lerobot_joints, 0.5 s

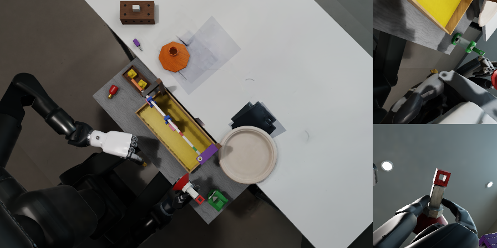R joints 1 2 2 -7 72 -1 16, 375 -166 204, 28 12 95, 95 -15 -27, 17, tips -10 89 177, -15 128 188, -23 87 125, -40 84 125, -57 84 116. L joints -34 46 -78 -32 39 25 18, 287 17 101, 8 -78 -63, 56 -48 67, 27, tips 21 95 169, 22 148 174, 26 104 118, 46 107 114, 62 108 107. Camera 437 -63 1102, 6 8 -100, 80 -61 0
{"right_j1.pos": 1.3, "right_j2.pos": 2.0, "right_j3.pos": 1.6, "right_j4.pos": -7.2, "right_j5.pos": 72.3, "right_j6.pos": -0.6, "right_j7.pos": 16.1, "right_grip.pos": 19, "right_thumb_x.pos": -10.3, "right_thumb_y.pos": 88.8, "right_thumb_z.pos": 177.2, "right_index_x.pos": -15.2, "right_index_y.pos": 127.9, "right_index_z.pos": 187.5, "right_middle_x.pos": -22.6, "right_middle_y.pos": 86.9, "right_middle_z.pos": 125.2, "right_ring_x.pos": -39.7, "right_ring_y.pos": 83.9, "right_ring_z.pos": 125.0, "right_little_x.pos": -57.3, "right_little_y.pos": 83.7, "right_little_z.pos": 116.4, "left_j1.pos": -34.0, "left_j2.pos": 45.5, "left_j3.pos": -77.9, "left_j4.pos": -31.7, "left_j5.pos": 39.0, "left_j6.pos": 25.4, "left_j7.pos": 18.5, "left_grip.pos": 29, "left_thumb_x.pos": 21.1, "left_thumb_y.pos": 95.5, "left_thumb_z.pos": 169.5, "left_index_x.pos": 22.3, "left_index_y.pos": 147.9, "left_index_z.pos": 174.3, "left_middle_x.pos": 25.8, "left_middle_y.pos": 104.4, "left_middle_z.pos": 118.1, "left_ring_x.pos": 46.3, "left_ring_y.pos": 106.8, "left_ring_z.pos": 113.8, "left_little_x.pos": 61.7, "left_little_y.pos": 108.2, "left_little_z.pos": 107.3}

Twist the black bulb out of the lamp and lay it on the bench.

{"right_j1.pos": 1.3, "right_j2.pos": 2.0, "right_j3.pos": 1.6, "right_j4.pos": -7.2, "right_j5.pos": 72.3, "right_j6.pos": -0.6, "right_j7.pos": 16.1, "right_grip.pos": 0, "right_thumb_x.pos": -10.5, "right_thumb_y.pos": 88.4, "right_thumb_z.pos": 177.3, "right_index_x.pos": -15.2, "right_index_y.pos": 128.0, "right_index_z.pos": 187.5, "right_middle_x.pos": -22.6, "right_middle_y.pos": 86.9, "right_middle_z.pos": 125.2, "right_ring_x.pos": -39.7, "right_ring_y.pos": 83.9, "right_ring_z.pos": 125.0, "right_little_x.pos": -57.3, "right_little_y.pos": 83.7, "right_little_z.pos": 116.4, "left_j1.pos": -33.3, "left_j2.pos": 45.7, "left_j3.pos": -76.0, "left_j4.pos": -31.5, "left_j5.pos": 40.3, "left_j6.pos": 24.8, "left_j7.pos": 16.1, "left_grip.pos": 0, "left_thumb_x.pos": 21.1, "left_thumb_y.pos": 95.4, "left_thumb_z.pos": 169.5, "left_index_x.pos": 22.3, "left_index_y.pos": 147.7, "left_index_z.pos": 174.3, "left_middle_x.pos": 25.8, "left_middle_y.pos": 104.4, "left_middle_z.pos": 118.1, "left_ring_x.pos": 46.3, "left_ring_y.pos": 106.8, "left_ring_z.pos": 113.8, "left_little_x.pos": 61.7, "left_little_y.pos": 108.2, "left_little_z.pos": 107.3}
